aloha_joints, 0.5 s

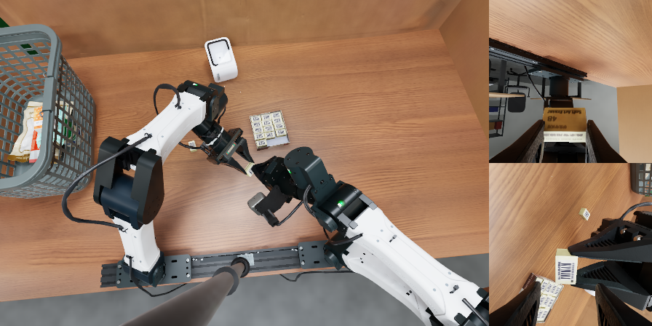R joints 36 50 33 -27 -12 -100, 209 -58 169, 48 58 -65, 41 51 76, 41. L joints -27 118 91 -80 53 -70, 236 -27 150, -54 -62 -57, 76 -65 -1, 31. Camera 20 -10 824, 32 -2 -95, -9 -100 -1
[-0.473, 2.065, 1.584, -1.401, 0.921, -1.221, 0.30, 0.633, 0.875, 0.572, -0.466, -0.205, -1.741, 0.40]

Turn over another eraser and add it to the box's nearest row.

[-0.473, 2.065, 1.583, -1.404, 0.927, -1.220, 0.23, 0.638, 0.903, 0.552, -0.415, -0.195, -1.729, 0.40]
